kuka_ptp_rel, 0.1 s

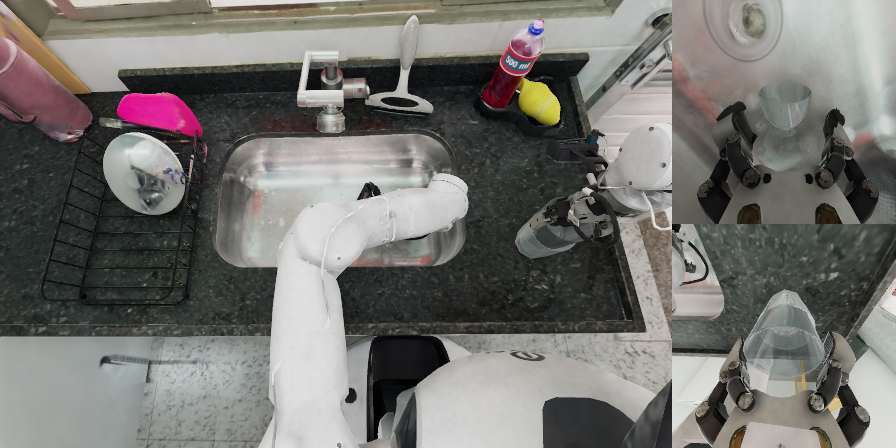R joints 60 -53 -49 -113 59 46 55, 352 -182 302, 2 3 -100, 2 -100 -3, 99. L joints 5 -86 25 -64 -144 42 69, 457 110 38, 19 38 -91, 90 -43 1, 96. Camera 144 200 924, 32 4 -95, 1 -100 -4

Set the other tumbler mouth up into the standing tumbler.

R: PTP_REL {A1 0.87, A2 -1.03, A3 -1.75, A4 0.02, A5 2.04, A6 -1.55, A7 -1.58}
R: GRIP(65.6)
L: PTP_REL {A1 -0.42, A2 -0.59, A3 1.52, A4 0.62, A5 -0.27, A6 -0.27, A7 -1.34}
L: GRIP(91.1)
